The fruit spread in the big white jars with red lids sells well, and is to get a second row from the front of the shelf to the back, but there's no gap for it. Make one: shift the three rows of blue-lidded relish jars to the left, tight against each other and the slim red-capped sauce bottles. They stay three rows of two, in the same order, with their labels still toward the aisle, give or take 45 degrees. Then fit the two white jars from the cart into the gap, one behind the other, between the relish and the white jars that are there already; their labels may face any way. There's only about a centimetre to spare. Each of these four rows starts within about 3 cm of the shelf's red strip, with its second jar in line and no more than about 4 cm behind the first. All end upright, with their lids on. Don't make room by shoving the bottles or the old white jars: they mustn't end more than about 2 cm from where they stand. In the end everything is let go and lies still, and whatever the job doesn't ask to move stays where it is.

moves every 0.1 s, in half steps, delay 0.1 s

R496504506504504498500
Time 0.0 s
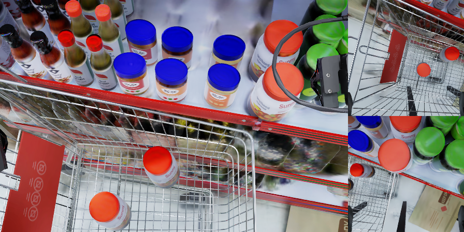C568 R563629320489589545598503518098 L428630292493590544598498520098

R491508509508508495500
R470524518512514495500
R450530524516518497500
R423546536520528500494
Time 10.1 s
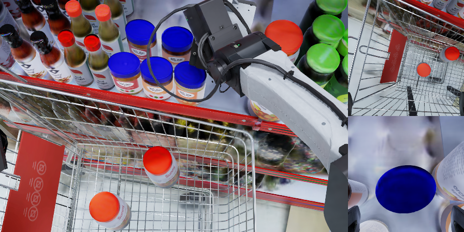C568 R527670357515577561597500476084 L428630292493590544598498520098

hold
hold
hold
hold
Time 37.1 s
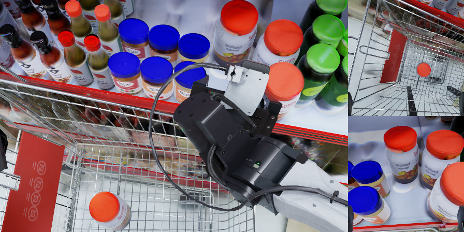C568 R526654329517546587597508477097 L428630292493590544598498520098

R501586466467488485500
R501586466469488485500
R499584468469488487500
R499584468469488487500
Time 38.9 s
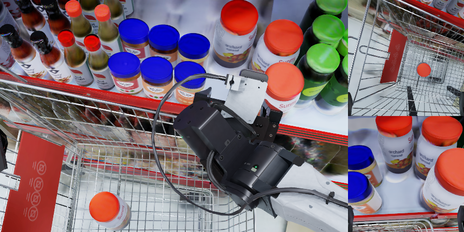C568 R528660326518551584597502478097 L428630292493590544598498520098

R487538487482490497500
R489538487482492497500
R489538487482492497500
R489538487482492497500
R483536481482486497500
R476532472480480496500
R463528455480470496500
R454522442478462496500
R436520421476446494500
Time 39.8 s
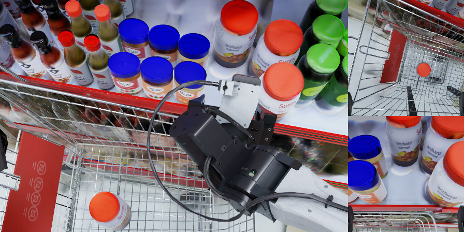C568 R524661323512554583599501485097 L428630292493590544598498520098

R423524408473436492500
R408550400469424487500
R400572402467418485500
R399614414469414483500
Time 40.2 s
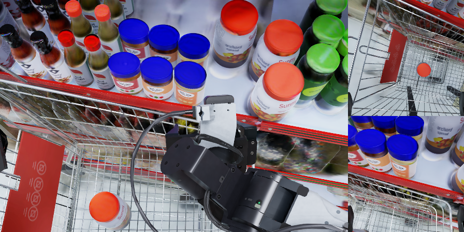C568 R511661311487560579599501515097 L428630292493590544598498520098

R393636427475412486500
R390658443481412486500
R385658453485412493500
R381648460488412501500
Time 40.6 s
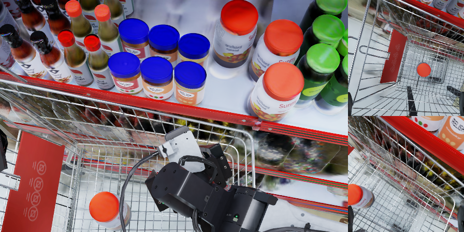C568 R500684301469573561586494551097 L428630292493590544598498520098

R376638464489414507500
R376632466491414511500
R378630468493414511500
R380624468493414513500
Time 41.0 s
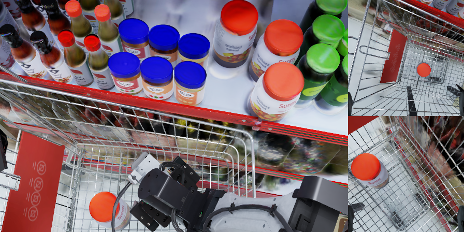C568 R487711296456580540561495579097 L428630292493590544598498520098

R374616470493414515500
R382602474493426517500
R400596474493436515500
R426580474493454511500
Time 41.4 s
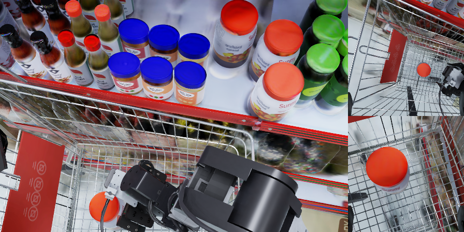C568 R471733295445581520532498595097 L428630292493590544598498520098

R446568476493468509500
R466548477494480506500
R478536480492484505500
R488526477492486503500
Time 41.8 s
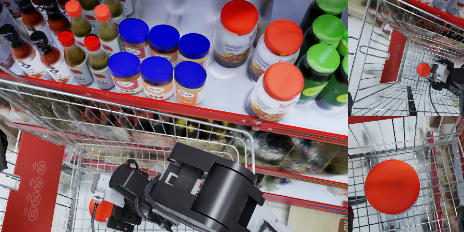C568 R462742296441579515521498598097 L428630292493590544598498520098

R492524475492488503500
R498522472490488501500
R500522472490488501500
R502520472490488499500
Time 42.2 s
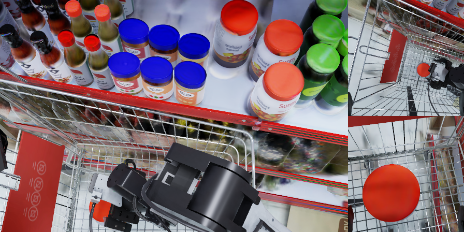C568 R461743296440578515521497598097 L428630292493590544598498520098

R502520472490488499500
R502520472490488499500
R504520472490488499500
R504522472490488499500
R504518474490490499500
R502514478492492499500
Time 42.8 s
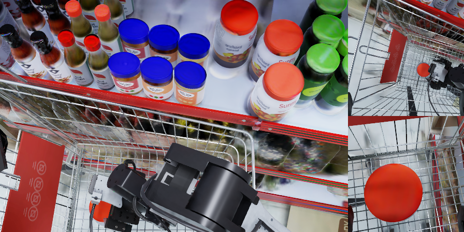C568 R461743295440579513520498598097 L428630292493590544598498520098

R502512480492492501500
R502512480492492501500
R502512480492492501500
R502512480492492499500
R503514482492492499500
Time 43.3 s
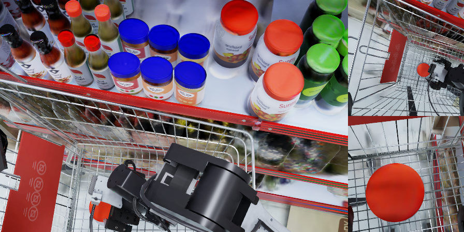C568 R461744295439579512519499598097 L428630292493590544598498520098

R503512484494494500500
R503510486494494500500
R503508488496494500500
R503508488496496500500
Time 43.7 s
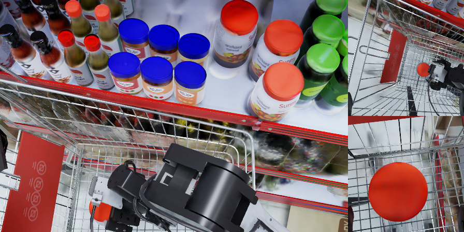C568 R461744294439579511518500598097 L428630292493590544598498520098

R503508488496496500500
R503508488496496500500
R503508488496496500500
R503508488496496500500
R503508488496496500500
R503508490496496500500
R503506492
R500502496
hold
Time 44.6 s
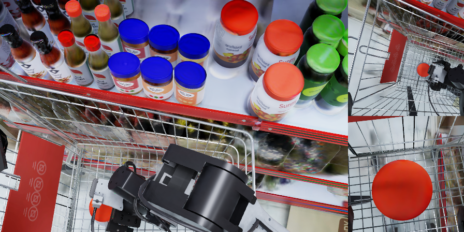C568 R461745293439579509517501599097 L428630292493590544598498520098

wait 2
R492510497
R486520495
R474540496500498502500
R466552499500500504500
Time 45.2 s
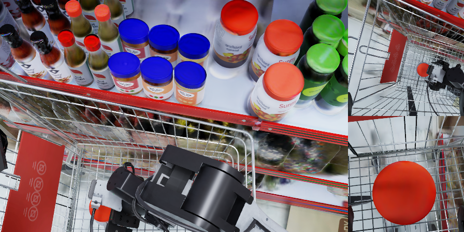C568 R459747292439579508515502599097 L428630292493590544598498520098

R468552501
R472546504
R478526504
R481516507
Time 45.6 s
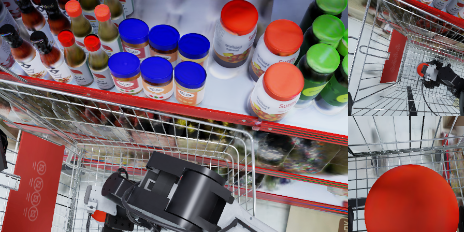C568 R455757291439579507513502599097 L428630292493590544598498520098

R490508505
R494506506
R498504504498504500460
R500502504498504500460
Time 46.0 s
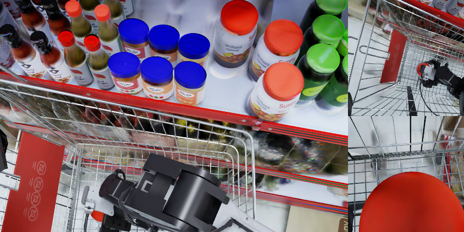C568 R453758292438578508514501599090 L428630292493590544598498520098

R500502498496502500473
R502502498496502500473
R502502498496502500473
R479460506499502510490
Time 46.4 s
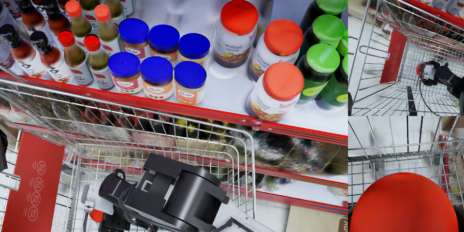C568 R453758292438578508514501599083 L428630292493590544598498520098

R457418515502500520490
R449382516504500524490
R442348517506500527490
R434330523508500531490
R413314531511500539490
R401320538512500545490
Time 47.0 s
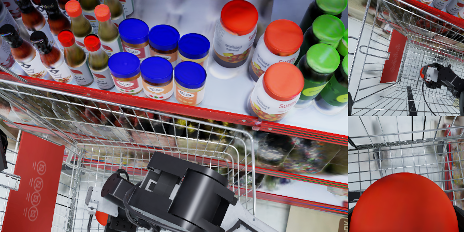C568 R458754290443582506515503599083 L428630292493590544598498520098

R403334536514500545490
R415356531513500541490
R428376526509500537490
R432386525509500535490
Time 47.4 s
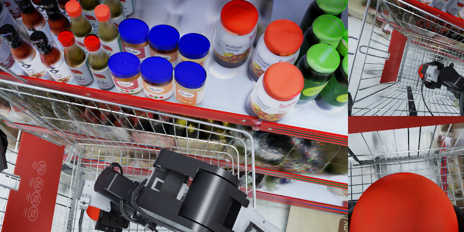C568 R454746292440579507514502599083 L428630292493590544598498520098

R432386525509500535490
R426382526511500537490
R421380530511500539490
R419378530511500541490
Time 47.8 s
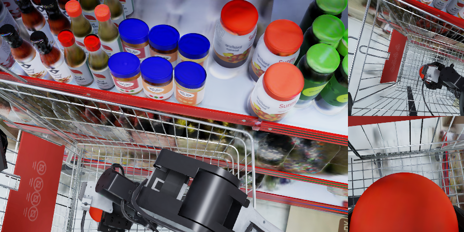C568 R456747291442581506515503599083 L428630292493590544598498520098

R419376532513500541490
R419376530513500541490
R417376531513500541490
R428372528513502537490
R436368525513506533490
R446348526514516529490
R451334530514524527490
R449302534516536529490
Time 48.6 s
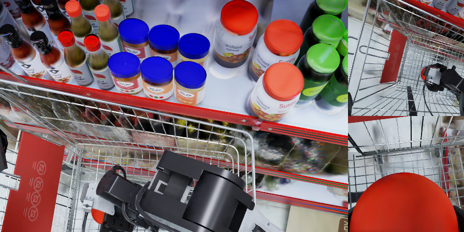C568 R457743290443582508517502599077 L428630292493590544598498520098

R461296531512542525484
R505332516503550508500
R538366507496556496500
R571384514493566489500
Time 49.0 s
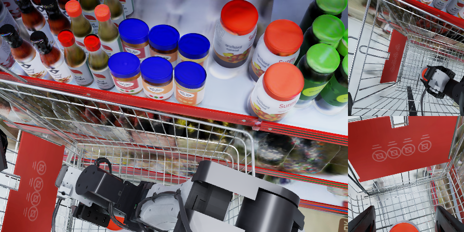C568 R448711292433570523531499595056 L428630292493590544598498520098

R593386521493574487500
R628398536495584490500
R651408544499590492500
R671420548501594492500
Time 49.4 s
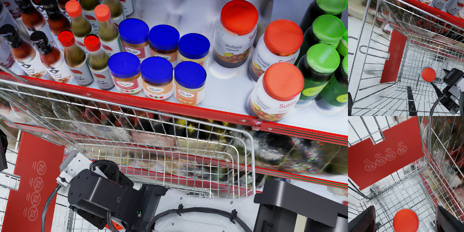C568 R458691294443572540559501581056 L428630292493590544598498520098

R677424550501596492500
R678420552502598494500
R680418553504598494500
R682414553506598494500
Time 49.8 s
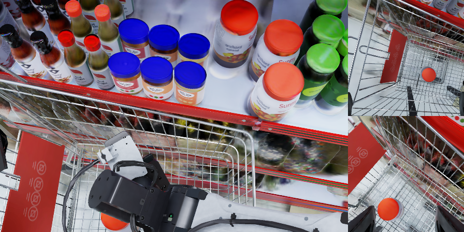C568 R479679299465573558586501551056 L428630292493590544598498520098

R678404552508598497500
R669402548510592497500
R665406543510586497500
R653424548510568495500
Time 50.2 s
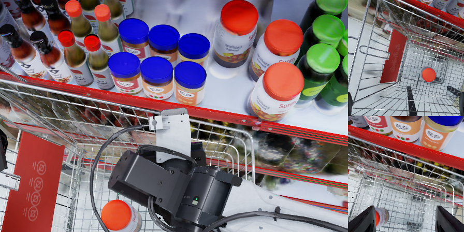C568 R500667306492573567599502510056 L428630292493590544598498520098

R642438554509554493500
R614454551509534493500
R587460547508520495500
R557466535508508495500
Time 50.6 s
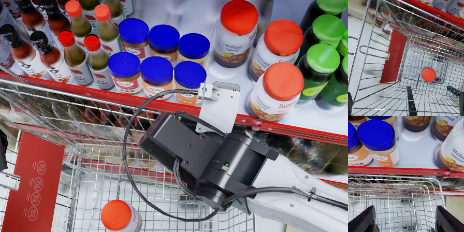C568 R517661314510573567599501484056 L428630292493590544598498520098

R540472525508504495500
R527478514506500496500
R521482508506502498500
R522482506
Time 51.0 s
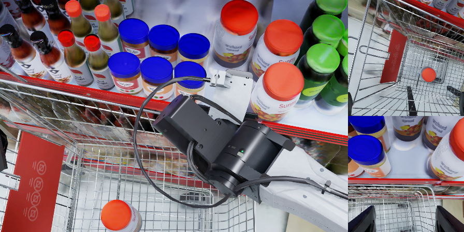C568 R521659318512572568599499483056 L428630292493590544598498520098

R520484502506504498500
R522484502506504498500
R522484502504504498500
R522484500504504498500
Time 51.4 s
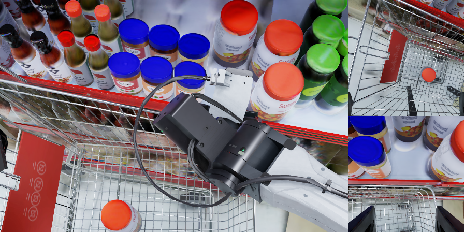C568 R521659318512572568599500483056 L428630292493590544598498520098

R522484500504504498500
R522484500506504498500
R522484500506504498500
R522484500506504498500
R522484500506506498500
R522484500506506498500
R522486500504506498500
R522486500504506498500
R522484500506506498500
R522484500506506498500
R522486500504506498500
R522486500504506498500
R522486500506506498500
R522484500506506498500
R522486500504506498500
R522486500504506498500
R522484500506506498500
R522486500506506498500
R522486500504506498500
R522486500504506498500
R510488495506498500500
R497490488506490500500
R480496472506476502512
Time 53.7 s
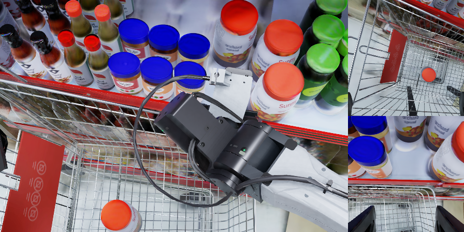C568 R521659318511572569599500485056 L428630292493590544598498520098

R465502457504464502512
R451508440506448502523
R441512433508436501517
R433530432508426501520
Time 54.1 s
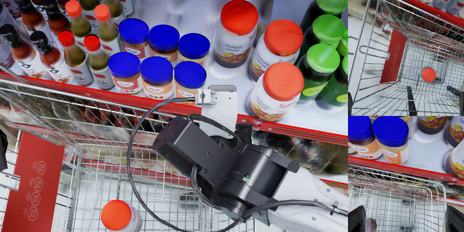C568 R514662311495572569600501506079 L428630292493590544598498520098

R425546438508420499512
R422576450506416498510
R417596459504414500500
R414610469502414504500
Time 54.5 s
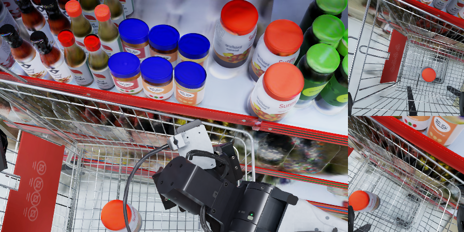C568 R504675300471575560589498546096 L428630292493590544598498520098

R410618477502414506500
R407616481501416510500
R405610482503414514500
R401604484505414516500
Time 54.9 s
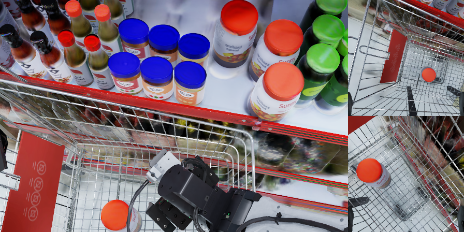C568 R495702293455582537563499578097 L428630292493590544598498520098

R401604484505414518500
R403598484504416520500
R398588490506418523500
R402572496506432523500
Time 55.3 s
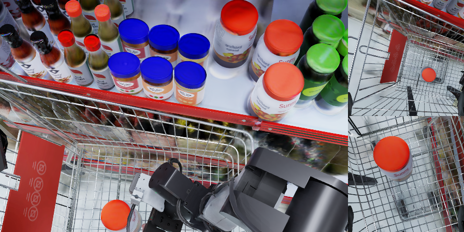C568 R485726288447584510527505596097 L428630292493590544598498520098

R414568495507446519500
R436552495505466514500
R452542494503480510500
R468526495502490506500
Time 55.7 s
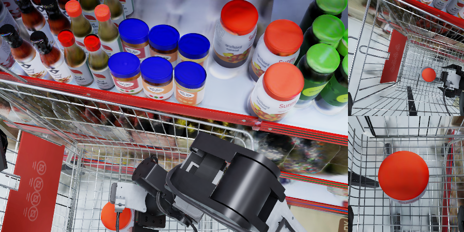C568 R473740289440580497502505600097 L428630292493590544598498520098

R474514496502494506500
R484506499
R490502499
R494502500
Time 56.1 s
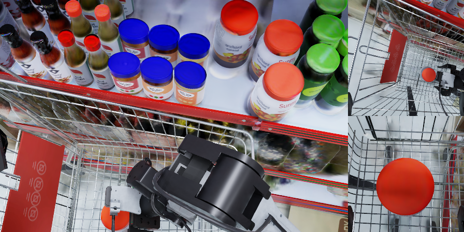C568 R470743288439579496499504600097 L428630292493590544598498520098

R496500500
hold
hold
hold
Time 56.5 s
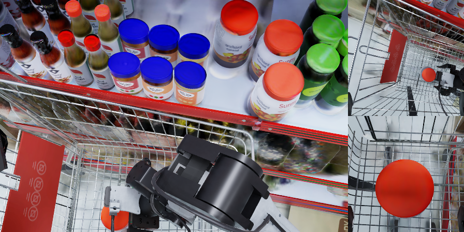C568 R469743288438578496499504600097 L428630292493590544598498520098

R492510497
R484522497
R474540498502502500500
R466554499
R468554503
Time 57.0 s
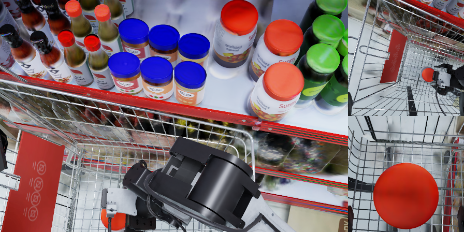C568 R466748287438578495497504600097 L428630292493590544598498520098

R471548510502508500500
R481530513504508500500
R487520511504508500500
R493512509502508500500
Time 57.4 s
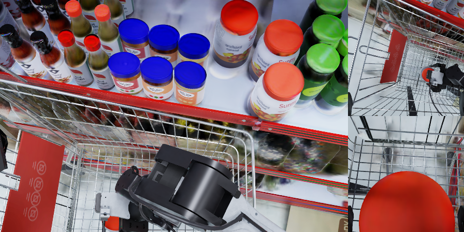C568 R462755287438578495497503600097 L428630292493590544598498520098

R495508508502506498500
R499506508500506498460
R502502506500506498460
R504504504500506498476
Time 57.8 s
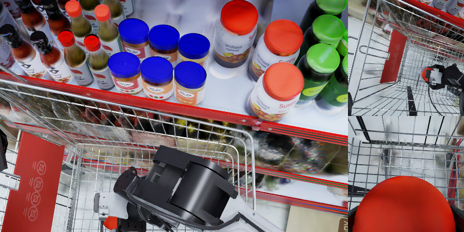C568 R461756288437578496497502600077 L428630292493590544598498520098

R504504504500506498481
R504504504500506498481
R504504504500506498481
R485466511504504506490
R467428517505504516490
R460396519507502519490
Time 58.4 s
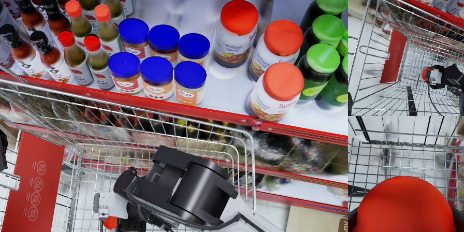C568 R461756288437578496497502600075 L428630292493590544598498520098

R452362518506500521490
R442344523508500525490
R421330530511500535490
R413340535513500539490
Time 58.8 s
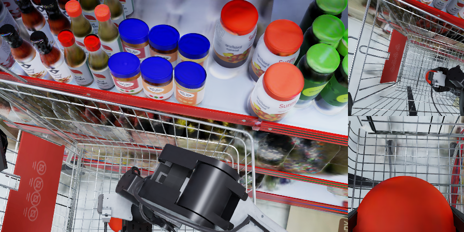C568 R465751286442582495498505600075 L428630292493590544598498520098

R419358534513498539490
R431382529511498533490
R442398521510498529490
R444406520508498529490
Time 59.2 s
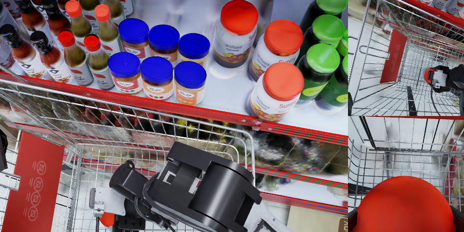C568 R462743287439579497498503600075 L428630292493590544598498520098

R442404521510498531490
R434400527511498533490
R429396528511498535490
R428396528511498535490
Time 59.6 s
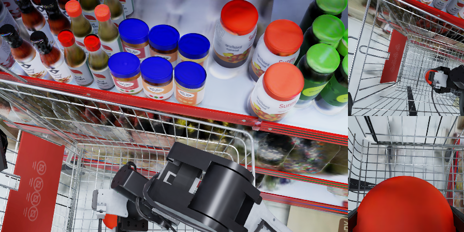C568 R464745286441581495499505600075 L428630292493590544598498520098

R428396528511498535490
R428396528513498535490
R427396530513498537490
R427394530513498537490
R434390527513502533490
R442386523514506531490
R452366524514516527490
R458350525514524523490
R456320529512534525490
R449298532514544529490
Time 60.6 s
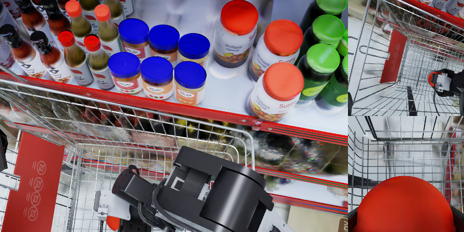C568 R467739285445583500505503600075 L428630292493590544598498520098

R453280534514552531490
R459274533512558531490
R489282541512570527490
R518294548512580525490
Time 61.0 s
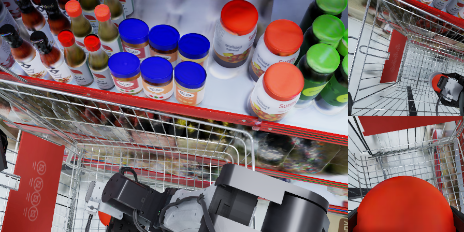C568 R466716285445582515526500596075 L428630292493590544598498520098

R555318561512590521490
R583336571515598519490
R600348580517602519490
R608350583520604520490
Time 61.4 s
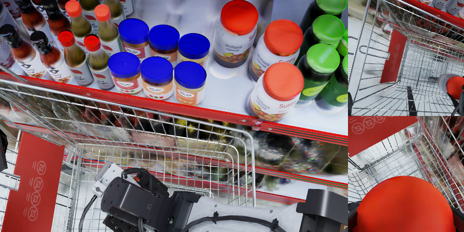C568 R476697289455582535560498580075 L428630292493590544598498520098

R610348583524604522490
R612344585528606522490
R609334587530606522490
R609324591534606523490
